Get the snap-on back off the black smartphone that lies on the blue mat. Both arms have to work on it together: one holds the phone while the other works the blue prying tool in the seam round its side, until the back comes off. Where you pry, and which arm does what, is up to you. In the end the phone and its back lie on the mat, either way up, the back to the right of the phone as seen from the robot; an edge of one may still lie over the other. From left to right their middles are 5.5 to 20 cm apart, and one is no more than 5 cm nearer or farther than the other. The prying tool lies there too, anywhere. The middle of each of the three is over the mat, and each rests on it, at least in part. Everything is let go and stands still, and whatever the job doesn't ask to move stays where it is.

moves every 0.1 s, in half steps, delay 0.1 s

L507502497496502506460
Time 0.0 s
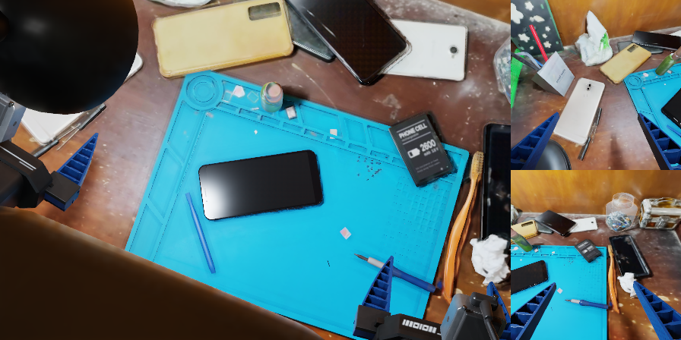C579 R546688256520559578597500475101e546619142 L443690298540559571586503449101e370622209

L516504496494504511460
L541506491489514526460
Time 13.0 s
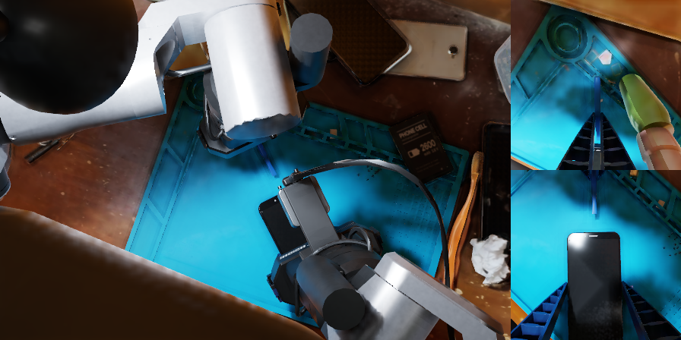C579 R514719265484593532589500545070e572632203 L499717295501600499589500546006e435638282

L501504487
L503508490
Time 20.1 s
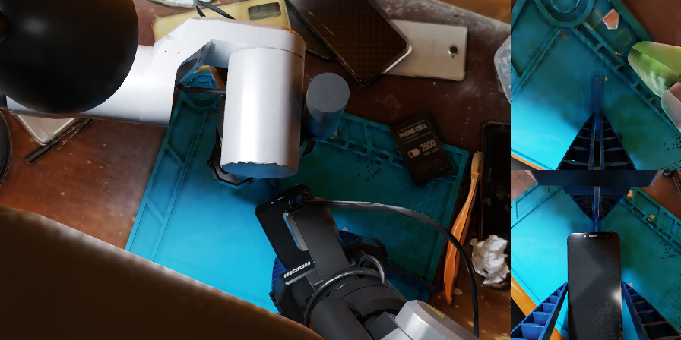C579 R511714263478588542588499548070e573631195 L501719289499600500591501541006e437631289

R416500511492484497490 L497494520497520497496
R414502520492484495490 L495496519497518497496
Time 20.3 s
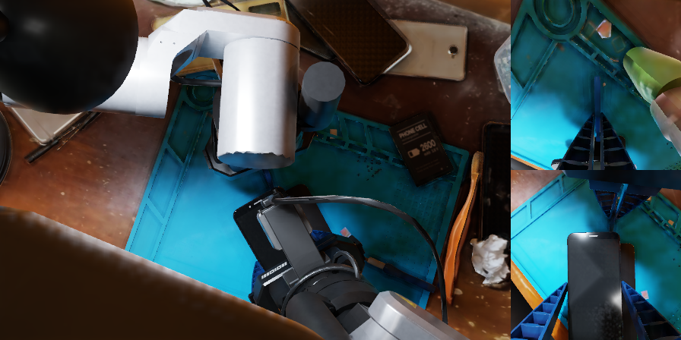C579 R504714264477589538585500553070e570635200 L500719291500600499594501534006e436630290

R407506536490484495490 L501500513499510498496
R411512543489484494490 L506502504
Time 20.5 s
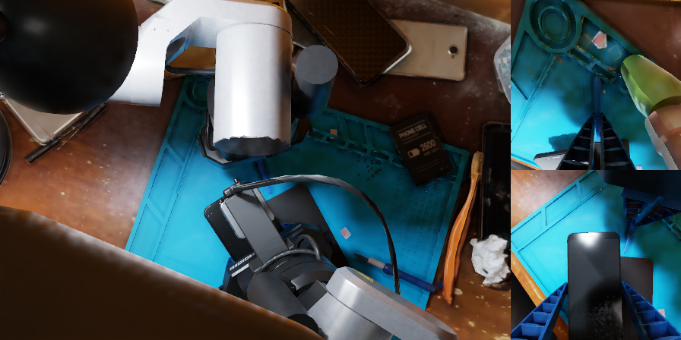C579 R495715266476591533582501557070e563639208 L498720293500600498595501530006e436629291

R439514536493490494490 L509502496
R467518519497494497490 L509502496
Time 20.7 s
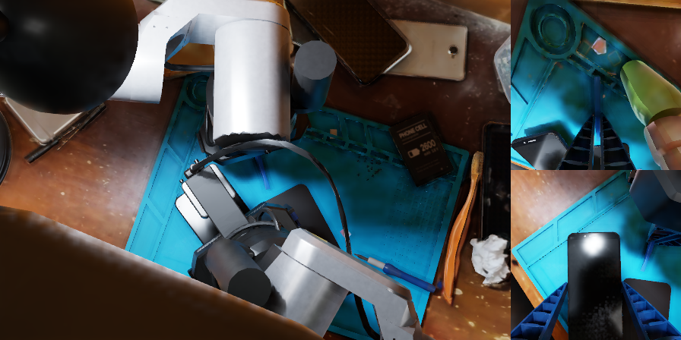C579 R488716271477592530580500560070e558641214 L498720293500600499595501530006e436629291

R491520504 L509500495
R494516500 L509498495
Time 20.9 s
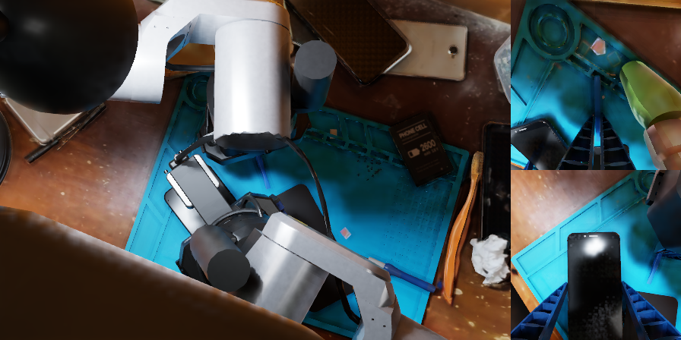C579 R487718271477593529579500561070e556642216 L498720293500600499595501530006e436629290

R496510500 L509498495
R495506498 L509498495
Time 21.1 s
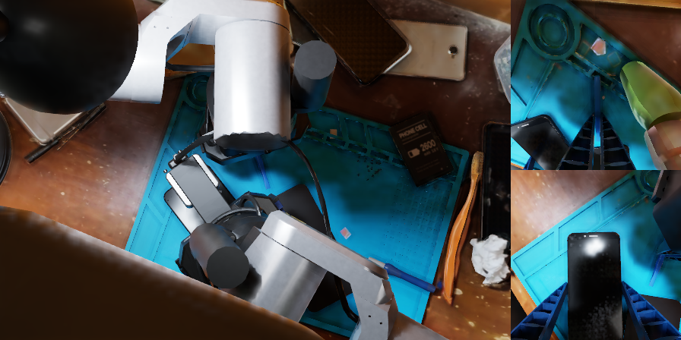C579 R487720272478593529579500561070e555642216 L499720293500600499595501530006e436629290

R495504498 L509498495
R495502498 L507498495
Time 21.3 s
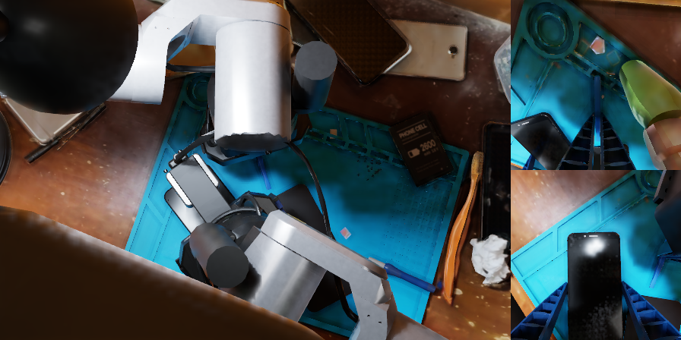C579 R487720272478593529579500561070e555642216 L499720293500600498595501530006e436629290

R497502497 L504498499
R497502497
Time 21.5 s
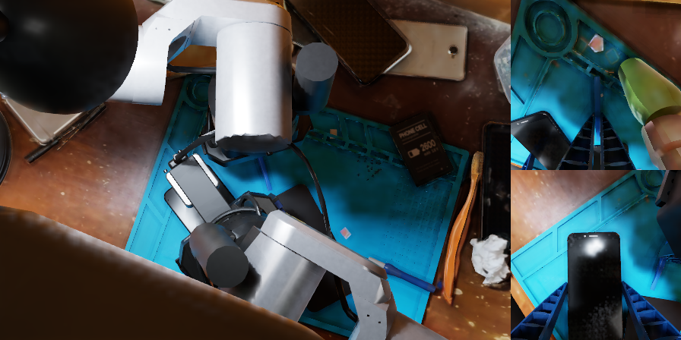C579 R487720272477593529579500561070e555642216 L499720293500600498595500530006e436629290

R497502497
R497500497
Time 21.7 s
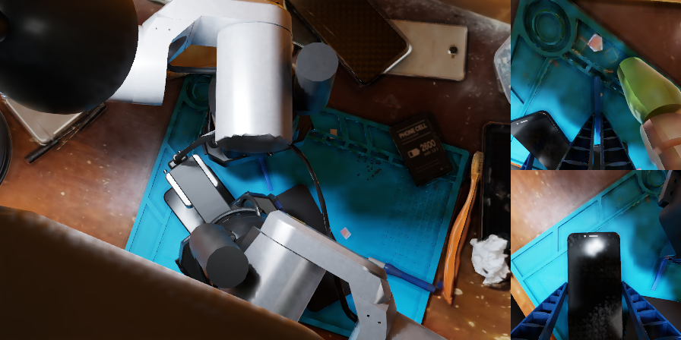C579 R487720272477593529579500561070e555642216 L499720293500600498595500530006e436629290

hold
hold
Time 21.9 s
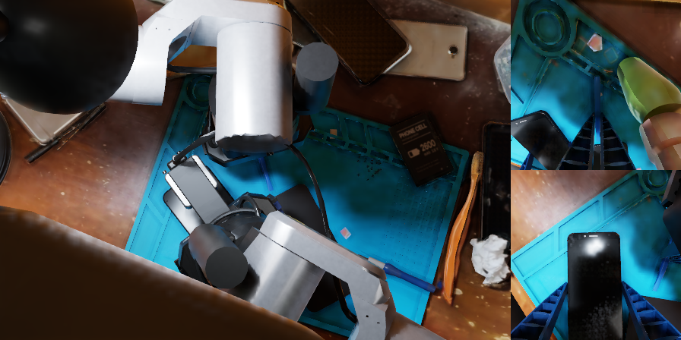C579 R487720271477593529579500561070e555642216 L499720293500600498595500530006e436629290

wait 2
R500500500500500500514 L500500500500502500514
R500500500500500500510 L500500500500502500512
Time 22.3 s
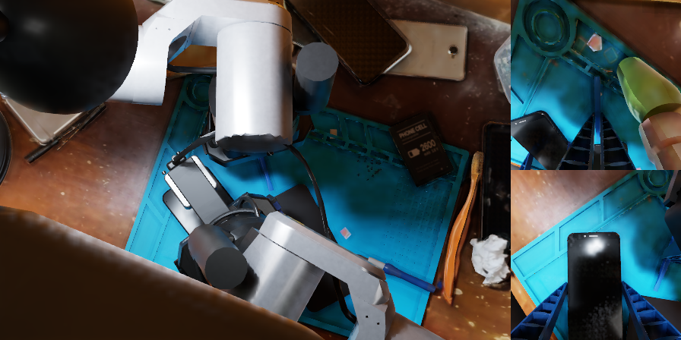C579 R487720271477593529579500561071e555642216 L500720293501600498596500529008e436629290

R500500500500500500507 L500500500500500500508
hold
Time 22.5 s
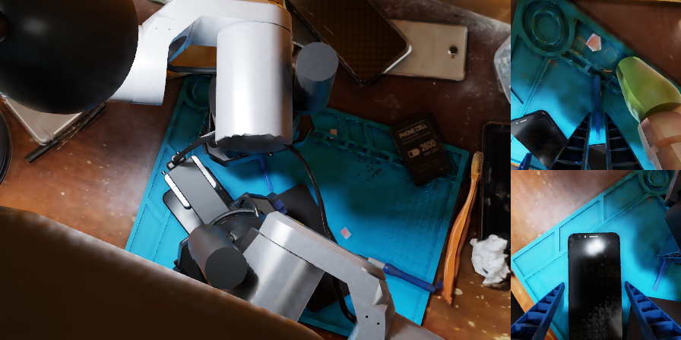C579 R487720271477593529579500561079e555642216 L500720293501600498596500529017e436629290

hold
hold
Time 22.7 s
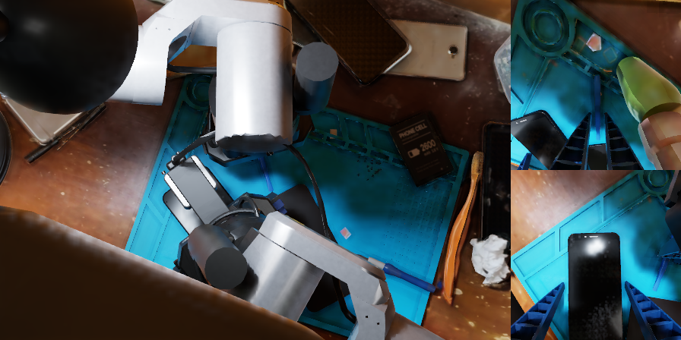C579 R487720271477593529579500561079e555642216 L500720293501600498596500529017e436629290

R500490500 L500496500
R500482500 L500492500
R504462494502502499512 L498484501500500500514
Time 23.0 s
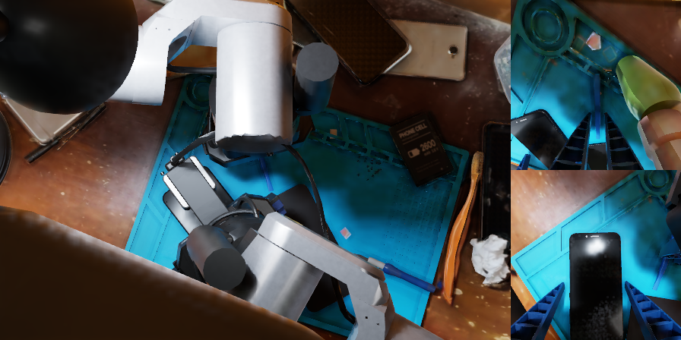C579 R486718271477593528579501562079e555642216 L500720292501600498596500529017e436629291

R512450487502502499512 L499478503500500500514
R511456483500500500508 L501482502500500500509
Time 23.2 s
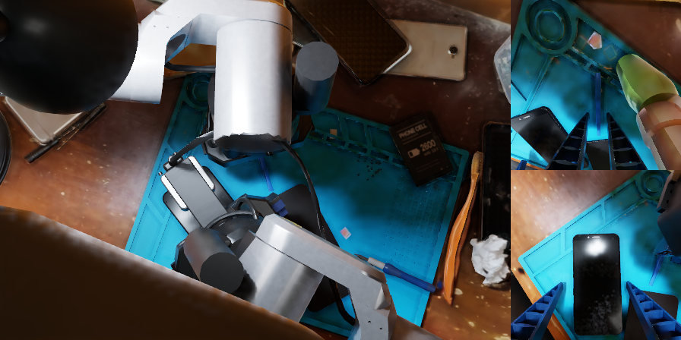C579 R487713270477593529579500561089e557642216 L499717292501600498596500529029e436629291

R512472482 L501486502
R509486490 L500492500
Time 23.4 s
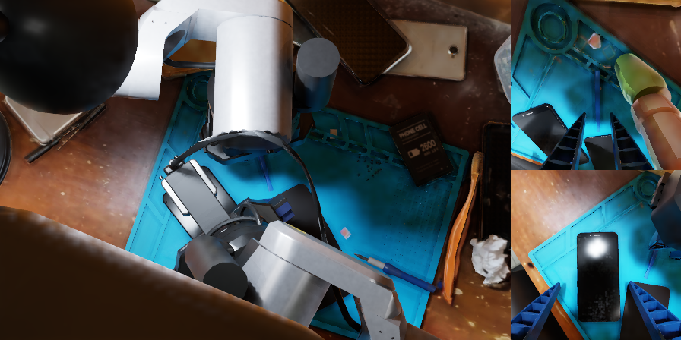C579 R487710268477593529579500561090e558641215 L500716292501600498596500529031e435628292

R507496497 L499496503
hold
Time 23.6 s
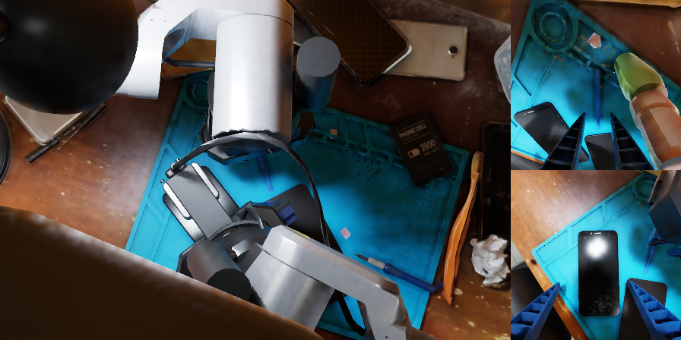C579 R488709267477593529579500561090e559640215 L500716292501600498596500529031e435628292

R504502500
hold
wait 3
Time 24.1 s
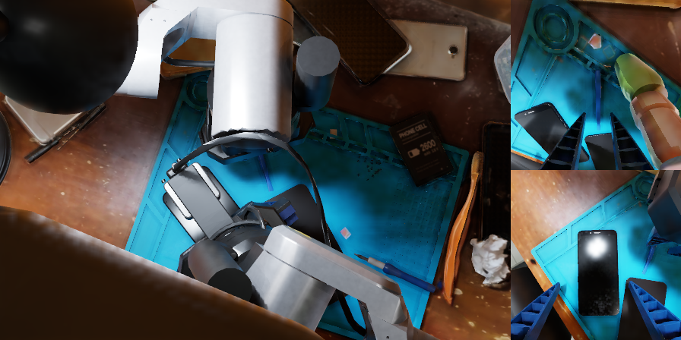C579 R488709267477593529579500561090e559640215 L499716293501600498596500529031e435628292

hold
hold
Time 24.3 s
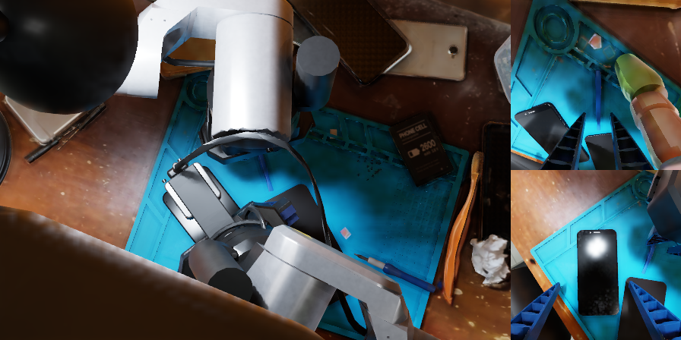C579 R488709267478593529579500561090e559640215 L499716293501600498596500529031e435628292

hold
hold
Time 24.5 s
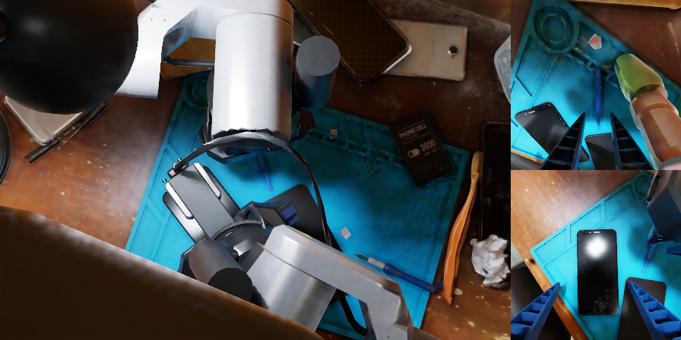C579 R488709267478593529579500561090e559640215 L499716293501600498596500529031e435628292

hold
hold
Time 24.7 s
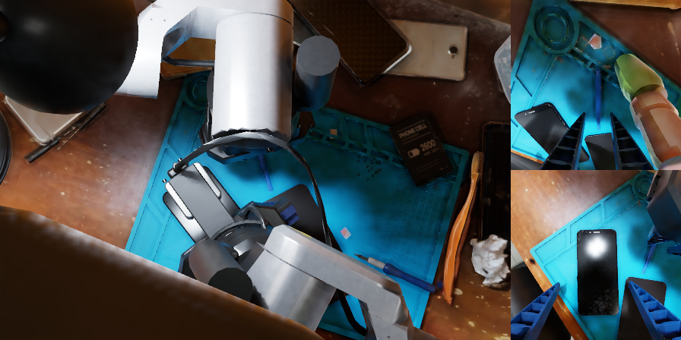C579 R488709267478593529579500561090e559640215 L499716293501600498596500529031e435628292

hold
hold
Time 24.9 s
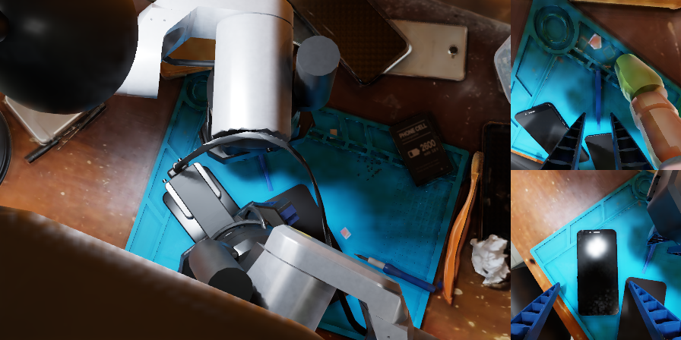C579 R488709267478593529579500561090e559640215 L499716293501600498596500529031e435628292

hold
hold
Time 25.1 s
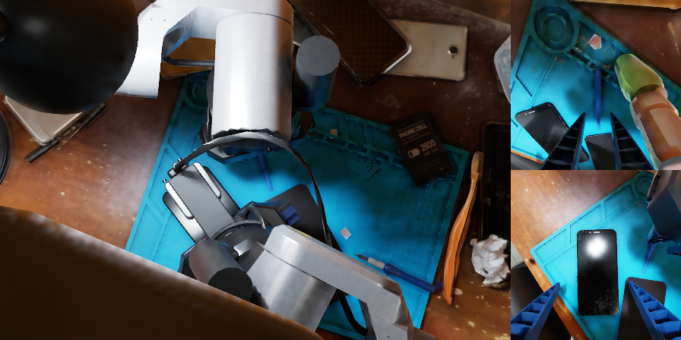C579 R488709267478593529579500561090e559640215 L499716293501600498596500529031e435628292

hold
hold
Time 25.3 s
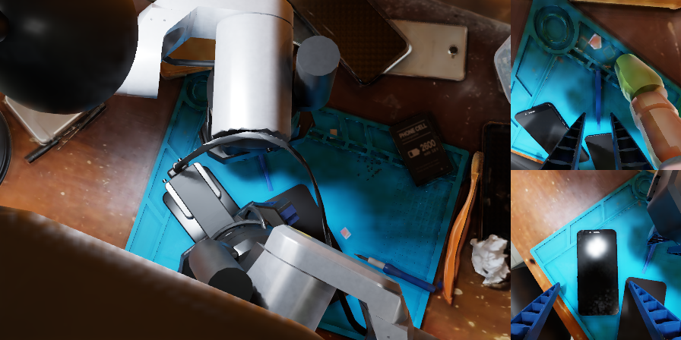C579 R488709267478593529579500561090e559640215 L499716293501600498596500529031e435628292

done
